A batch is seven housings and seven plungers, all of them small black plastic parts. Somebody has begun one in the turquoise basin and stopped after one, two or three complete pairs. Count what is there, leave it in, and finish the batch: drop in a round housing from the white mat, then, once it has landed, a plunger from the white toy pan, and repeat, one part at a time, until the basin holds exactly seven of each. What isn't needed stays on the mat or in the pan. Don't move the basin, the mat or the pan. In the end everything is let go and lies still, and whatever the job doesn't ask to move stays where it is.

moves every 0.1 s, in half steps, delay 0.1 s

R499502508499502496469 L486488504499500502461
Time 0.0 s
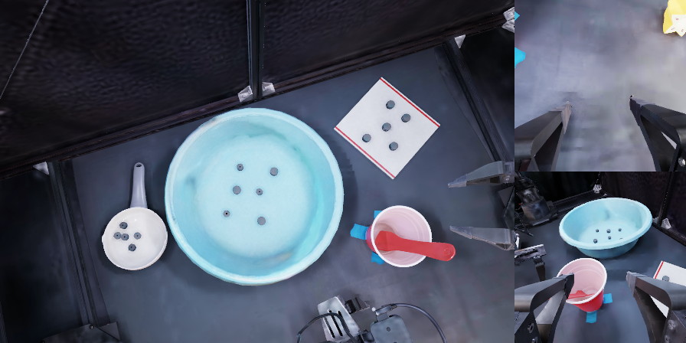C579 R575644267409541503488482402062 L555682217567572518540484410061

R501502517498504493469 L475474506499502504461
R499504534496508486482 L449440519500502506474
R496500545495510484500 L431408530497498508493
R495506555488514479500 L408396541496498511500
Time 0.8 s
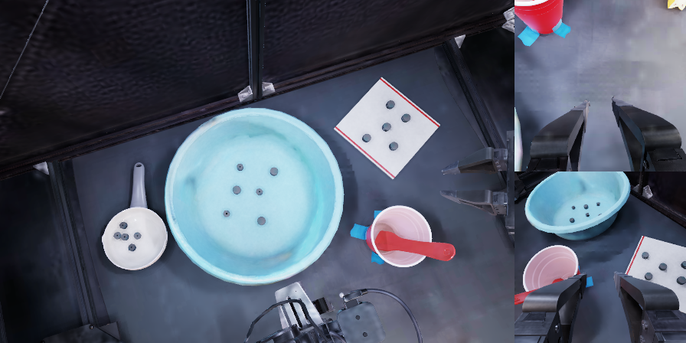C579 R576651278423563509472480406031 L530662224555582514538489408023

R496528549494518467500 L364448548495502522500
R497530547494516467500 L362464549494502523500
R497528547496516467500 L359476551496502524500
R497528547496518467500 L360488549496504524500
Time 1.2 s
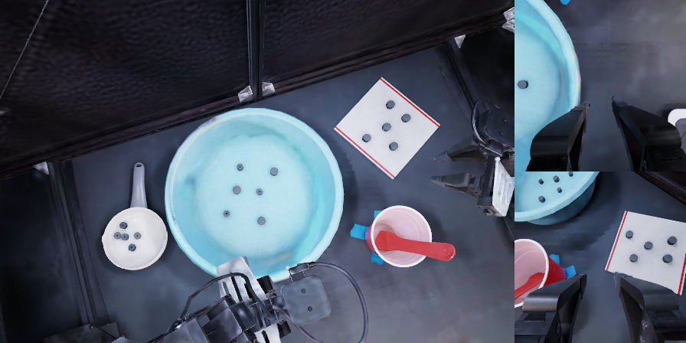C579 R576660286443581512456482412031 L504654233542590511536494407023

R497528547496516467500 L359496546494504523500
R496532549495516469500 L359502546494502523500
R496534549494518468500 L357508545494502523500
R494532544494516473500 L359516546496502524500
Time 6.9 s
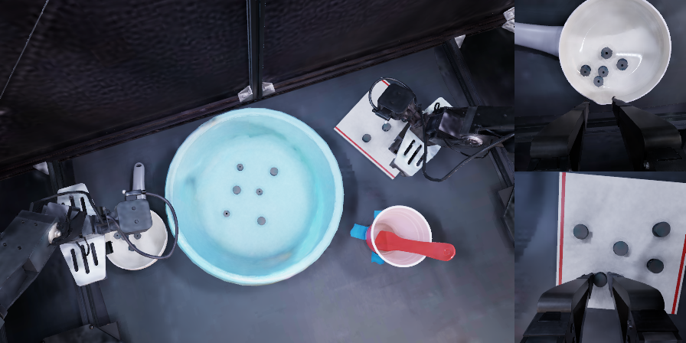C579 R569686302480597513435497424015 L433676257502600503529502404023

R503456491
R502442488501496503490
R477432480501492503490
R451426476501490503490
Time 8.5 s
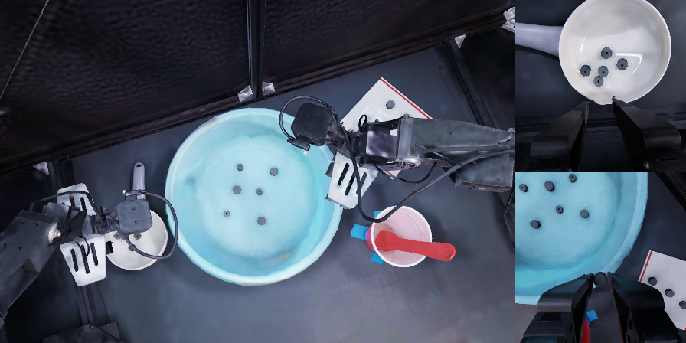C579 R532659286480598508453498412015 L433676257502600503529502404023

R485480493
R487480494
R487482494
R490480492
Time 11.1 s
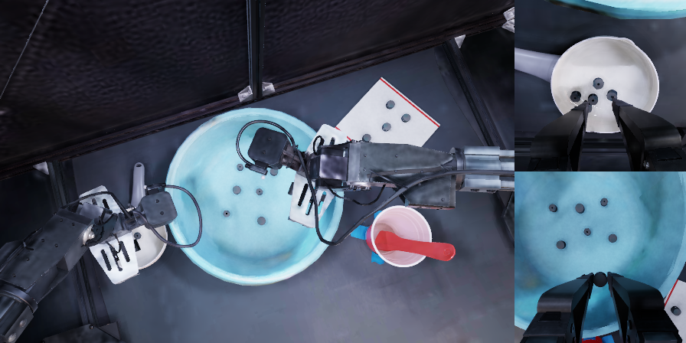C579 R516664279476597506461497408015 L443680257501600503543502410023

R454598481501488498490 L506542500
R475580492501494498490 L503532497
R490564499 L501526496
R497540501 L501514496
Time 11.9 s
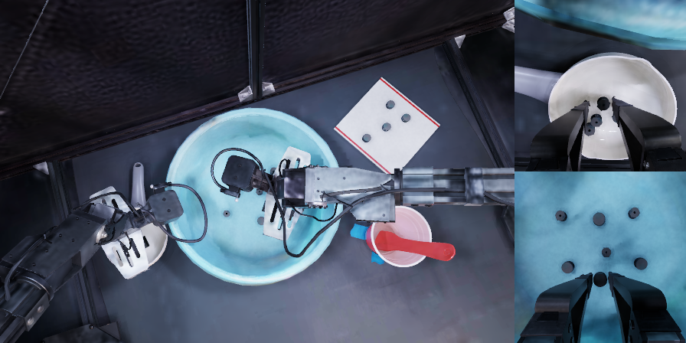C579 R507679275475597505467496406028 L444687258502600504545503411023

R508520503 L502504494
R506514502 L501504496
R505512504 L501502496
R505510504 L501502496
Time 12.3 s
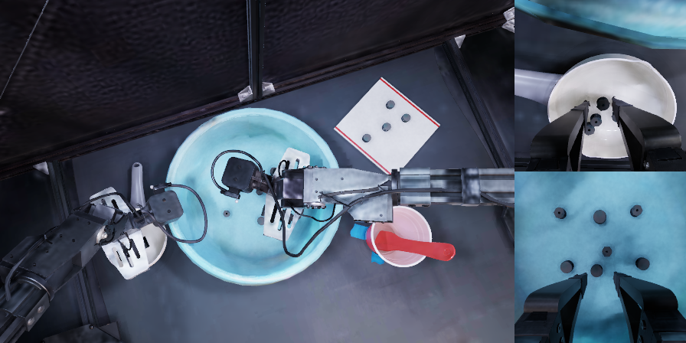C579 R507681275476597505468497405030 L444688258502600504545503411023

R504488501
R504470501
R517440512500504500500 L503502497497500501484
R527408521501506504500 L501502498497500501484
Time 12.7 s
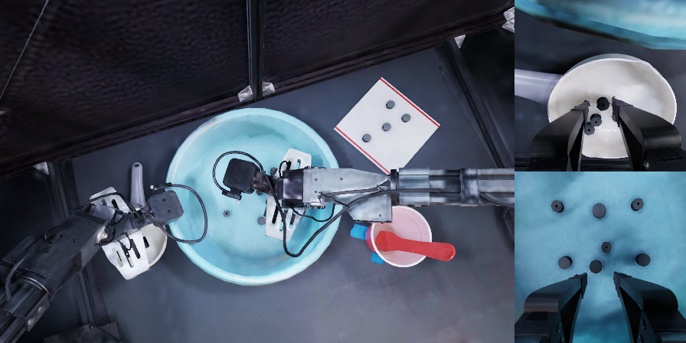C579 R510681275480598504468498405030 L444688258501600504545503411016

R546382538502508507500 L501502496498500499491
R566378549500510506500 L503500499500500500495
R585394562501510504500 L502488501500500500495
R596410565501510504500 L501476498498500499495
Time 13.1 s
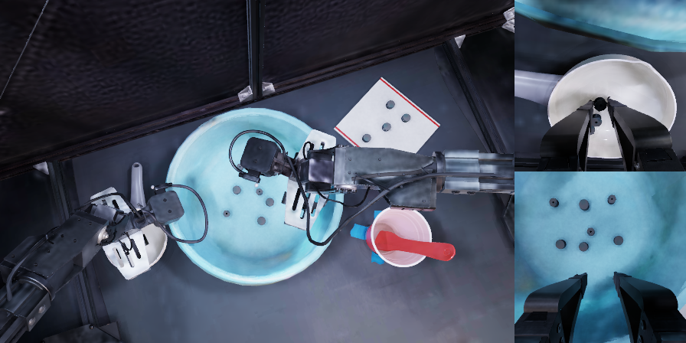C579 R518665280479598505465497406030 L444688257501600504545503411013

R606446569501510504500 L503450503
R612476569499512502500 L506426515
R613512567499512502500 L524404523507500498490
R610532563499512502500 L539394528507500498490
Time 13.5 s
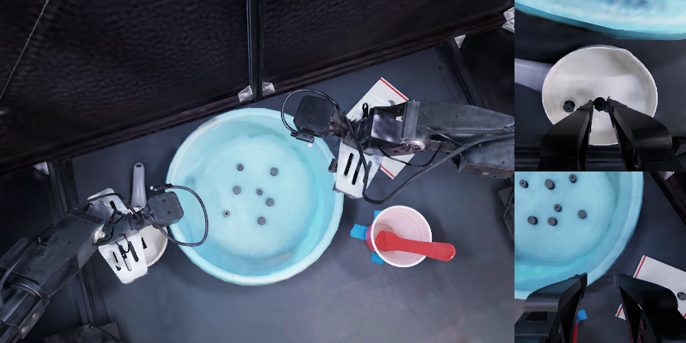C579 R536658291478597506460497408030 L445681255501600500545500411013

R603546559501510503500 L563384533509500499490
R597552557501508503500 L578380538509500499490
R575554548499508502500 L586406539507500498490
R556556540499508502500 L588434540507500498490
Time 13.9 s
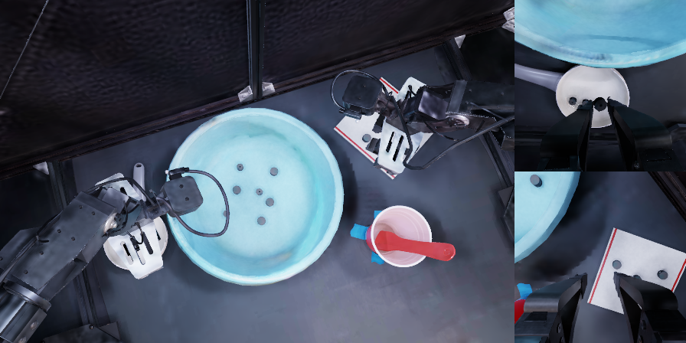C579 R554667301478597508456497410030 L456664259501600501545500411012

R528546524 L568466535
R508538513 L551482530507500498490
R500526506 L526486523505498497490
R501518503 L510486520505498497490
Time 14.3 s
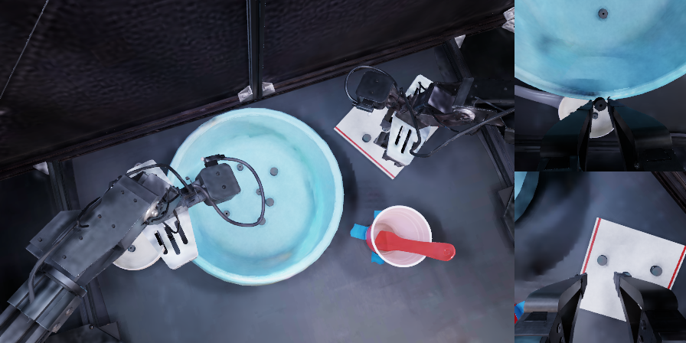C579 R558673304477597508454497411030 L468661262500600501545501411012

R504512501 L503484518507498498490
R504510501 L501482517507498498490
R504510501 L501484515507498498490
R504508501 L501484515507498498490
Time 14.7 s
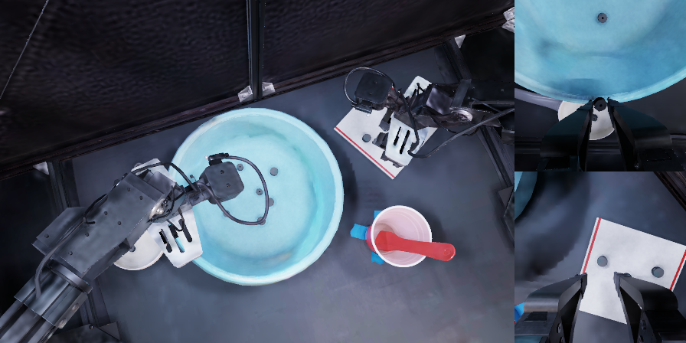C579 R558674304477597508454497411030 L469661262500600501545500411012

R503506503 L500486513
R503506503 L499490508
R503504503 L498492506
L499494504
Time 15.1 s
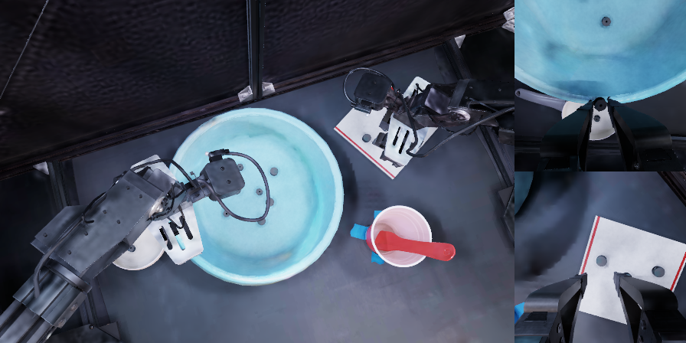C579 R558675305478597508453497412030 L469660264501600502545502411012

L499494502
hold
hold
hold
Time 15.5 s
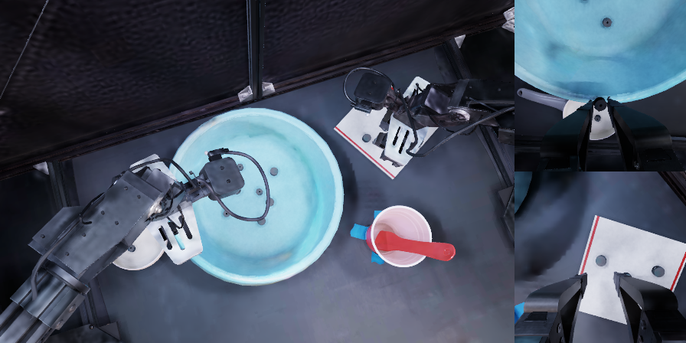C579 R558675305478597508453496412030 L469659264501600503545502411012

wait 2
R497510501 L515504505
R493520502 L534506511
R491534503 L566528522
R491542503 L591550524
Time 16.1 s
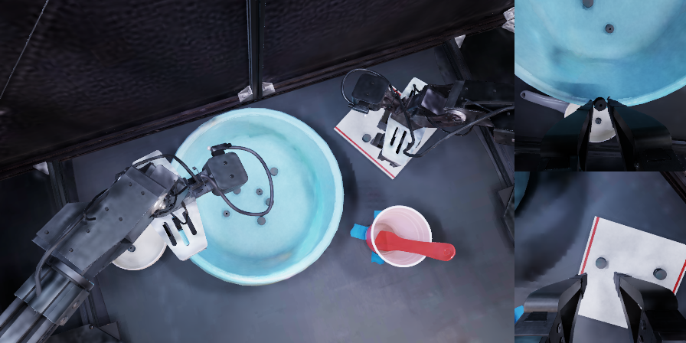C579 R558678305478597508453497412030 L473659267501600504547503412012

R491536503 L601578527
R493530502 L601594527
R496522501 L579596522
R496516501 L560592516
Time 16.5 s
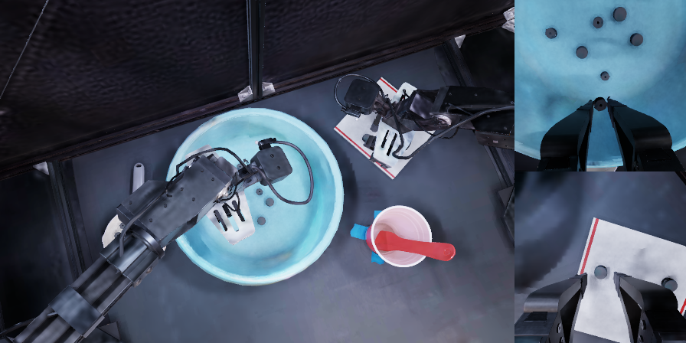C579 R556684306478597508453497412030 L488671271501600504546503411012

R498508499 L533572509
R501504498 L516558501
L509532499
L504520495
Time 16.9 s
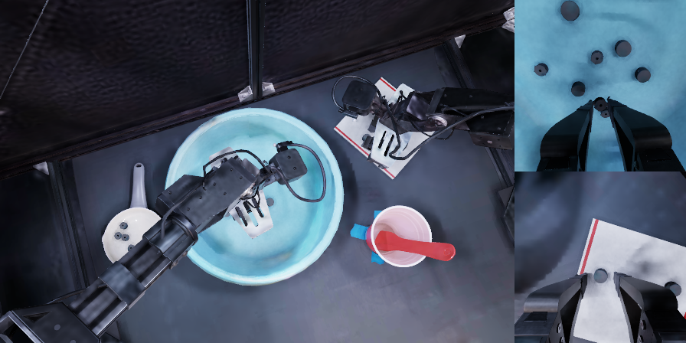C579 R556685306478597508453497412030 L494682273502600504546503411012

L501512492497502501514
L499510491497502501510
L501510490497502501508
L499510491
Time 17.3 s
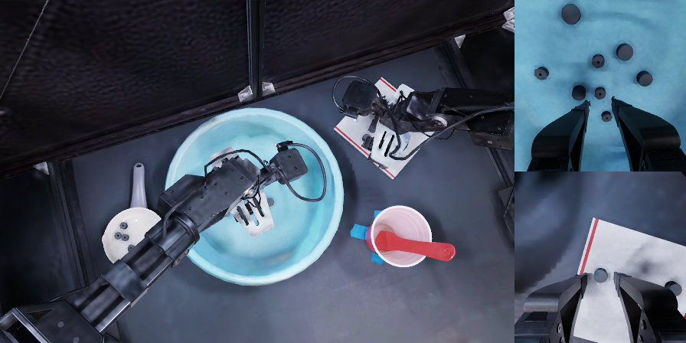C579 R556685306478597508453497412030 L494683274502600504546503411022

L499508491
L500506494
R500498500500500500479 L499486496
R500500500500500500479 L499464497500504500500
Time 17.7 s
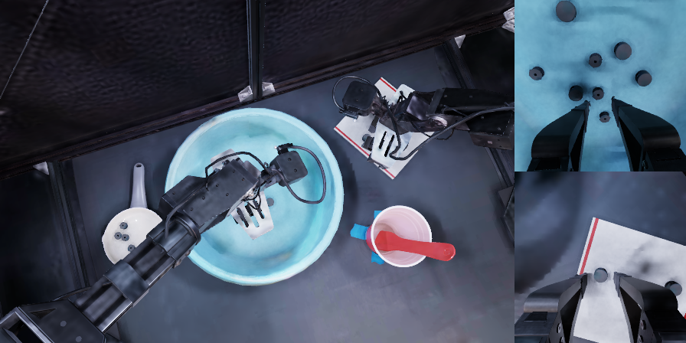C579 R556685306478597508453497412025 L494684273501600503546503411022

R500500500500500500488 L478430491500514500500
R498498499500500500494 L461396489503524497500
R501488498500500500494 L435378481504530495500
R503478497500500500494 L410380473503534497500
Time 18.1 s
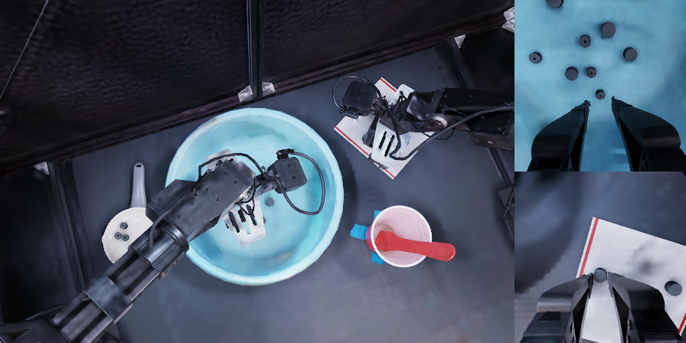C579 R556685306478597508453497412015 L490674269500600502535502406022

R506456496 L385408466503536499500
R504438495 L373434458503536499500
R486420491501498504490 L368482454501536498500
R466410487 L366518454500538500500
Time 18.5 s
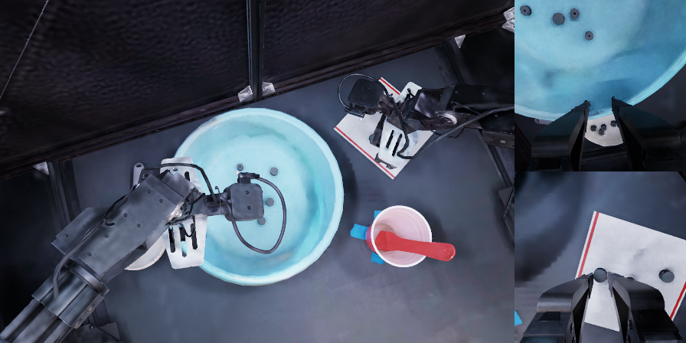C579 R558680305480598507453497412015 L471660262502600502510502401022

R439394480503496505490 L371548456500536500500
R423388472503496505490 L378562456500532500500
R405398462503494505490 L400566465500524500500
R395414459503494505490 L419566471500520500500
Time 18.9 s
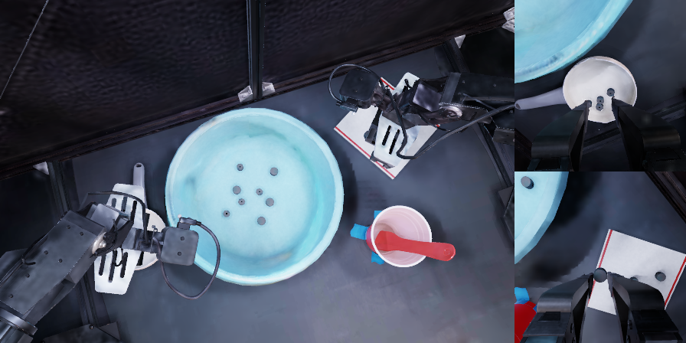C579 R550665301479598506455496411015 L449667254503600502486502401022

R398448458503494503490 L451558482500512500500
R406470459501494503490 L473550491500506500500
R428482470 L491530497
R444488477 L492518497
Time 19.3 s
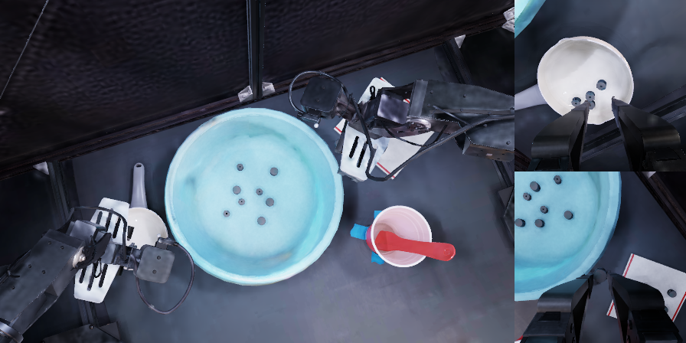C579 R535657295479598506458497409015 L441676252504600503477504403022

R465488491 L494510498
R478490495 L493508496
R486486498 L493508496
R487486500 L496506499
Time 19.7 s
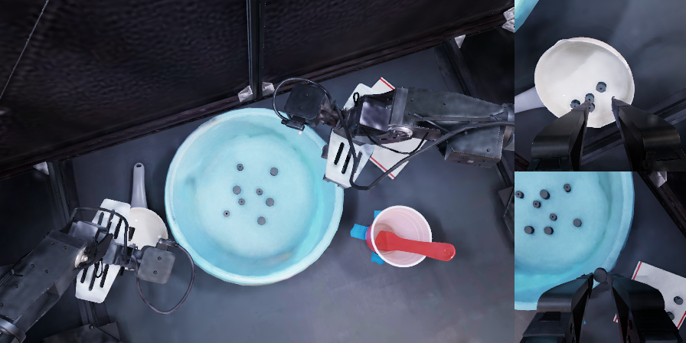C579 R531657293479598506458497409015 L441677252503600503477503403022

R488486498 L496504499
R488486498
R491492495
R494494498
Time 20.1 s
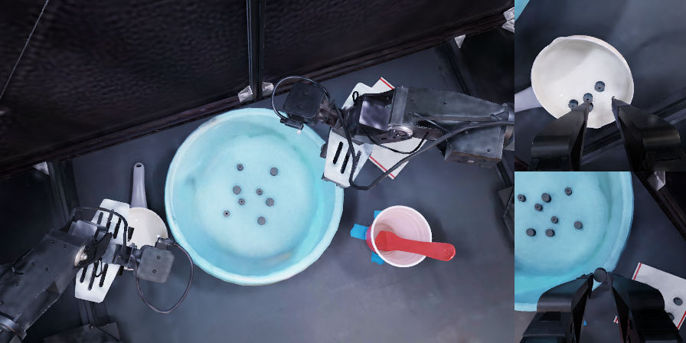C579 R530656293478597506458496409015 L440677251503600502478502403022

R498496499
R499500502
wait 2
R486504498 L498508499
R470508494 L498514499
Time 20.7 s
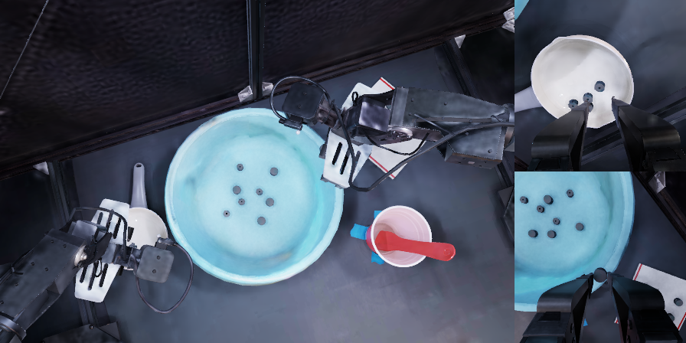C579 R529656293477597507458496409015 L440678251503600502478502403022

R449522489 L498524499
R429532485 L498532499
R416552481500496500490 L498532499
R408562480 L498530499
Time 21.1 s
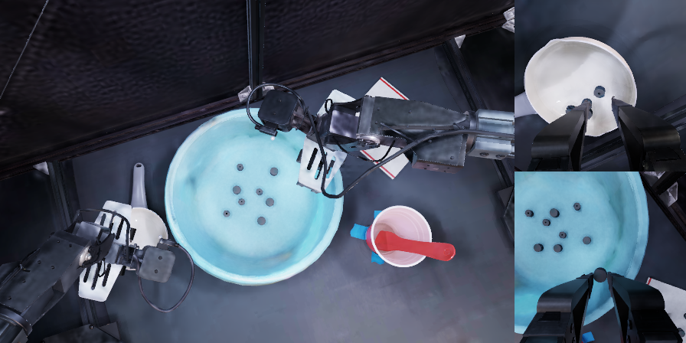C579 R517662291477597507459496409015 L440683251503600502478502403022

R409570481 L500524500
R414570480 L500518500
R437566488500498500490 L500514500
R457558490 L499512497
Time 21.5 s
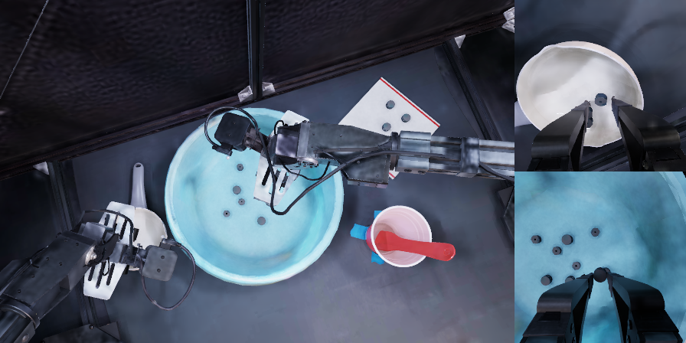C579 R504673288478597506460497409015 L440686251503600502478502403022

R478542497 L499508497
R489532501 L501504498
R494512498 L499504497
L499504496
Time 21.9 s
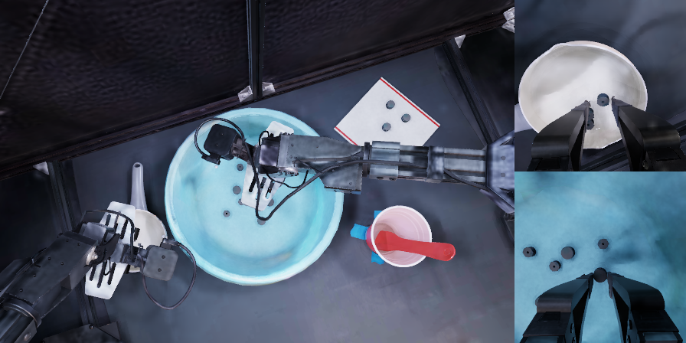C579 R500682287478597506460497408015 L440686252504600502478503403022

R500496500502498501516 L499504497
R501496498502498501516 L499504497
R501494498499500502512
R501496496
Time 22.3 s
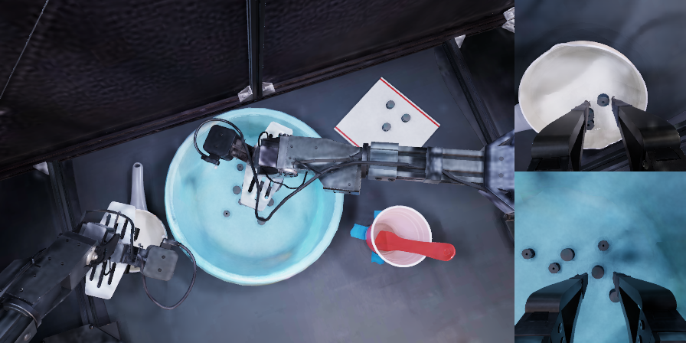C579 R500682287477597507460497408029 L440686252504600502478503403022

L499502496
R504496501 L499502496
R502494501
R502478501 L499502497497500501485
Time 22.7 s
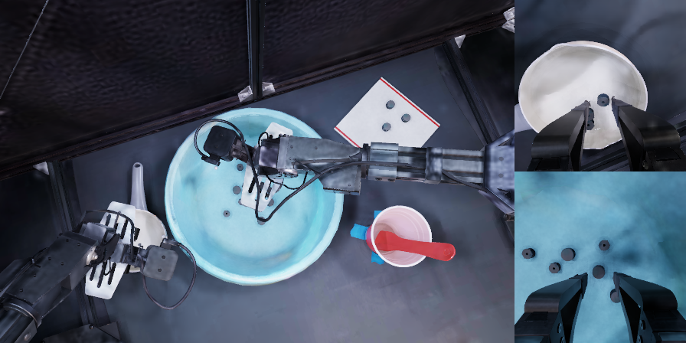C579 R500683287477597506460497408029 L440686252504600502478503403022

R501460503 L501500498499502502485
R518426508502502501500 L501502498498500499492
R533398515501504503500 L501500498500500500495
R557382525503506505500 L501492498500500500495
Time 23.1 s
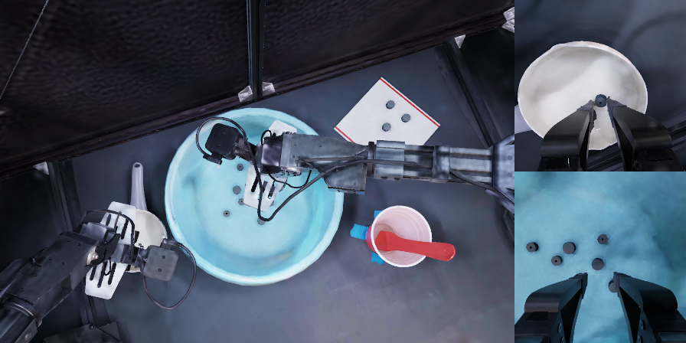C579 R502677287479598506460497408029 L440687252503600502477503403012

R579388536501508503500 L498482499500500500495
R601410550500510500500 L500466500
R615428555500510500500 L503452505
R625454556500510500500 L518438516
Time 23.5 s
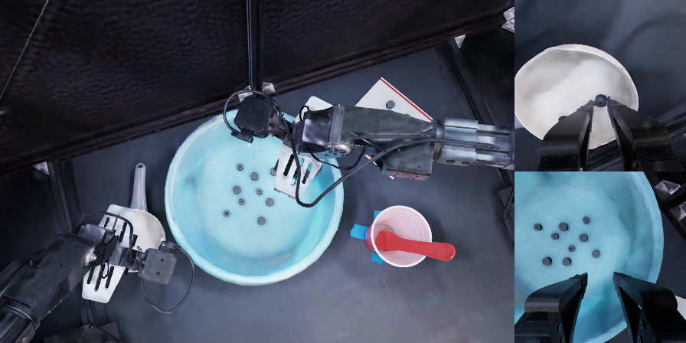C579 R516659291478597507457497410029 L439685249502600499477499403012

R628472553500510500500 L530430523
R632494552500512500500 L550422527507500498490
R632506552500512500500 L565418528505502497490
R631528549500510500500 L578412532505502497490
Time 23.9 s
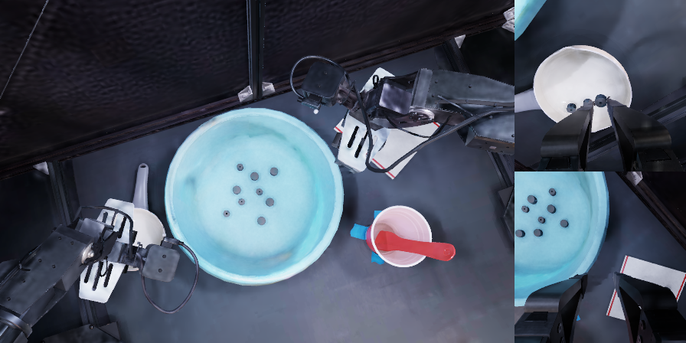C579 R538654299478597509451497413029 L443675251502600499478499402012

R630542547500510500500 L586410533505502497490
R617564541499510497500 L591418532508502496490
R608578538499510497500 L592428533506502496490
R582584531499508497500 L583448529506500496490
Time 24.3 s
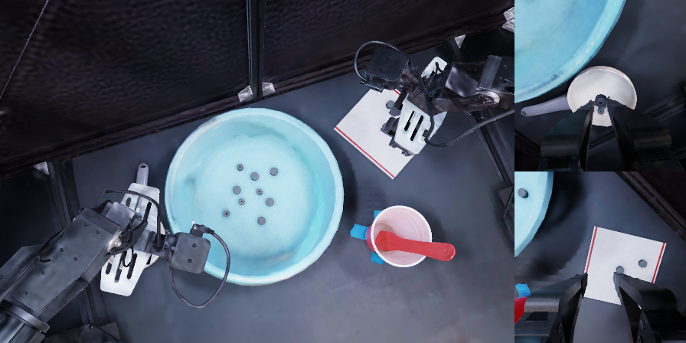C579 R559660306477597511447497415029 L456663255501600499478499403012

R561582526499506497500 L575462527506500496490
R532572517 L561474520506500496490
R511560510 L549482516506500496490
R503544505 L534484513506500496490
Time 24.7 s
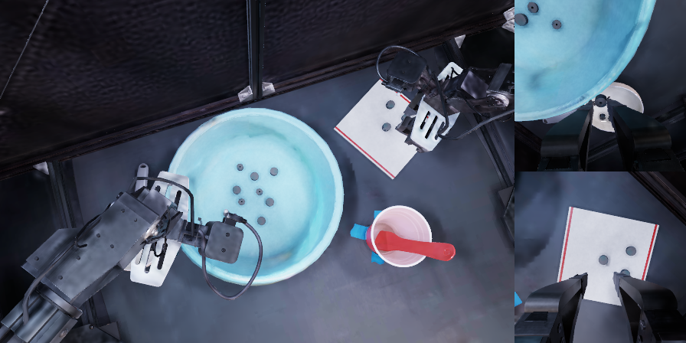C579 R568670310476596512445497417029 L467659258501600499478499403012

R506534502496502494500 L523482512506500496490
R508524503496502494500 L516482509506500496490
R508524501497502495500 L514482509506500496490
R508522503497502495500 L514480509506500494490
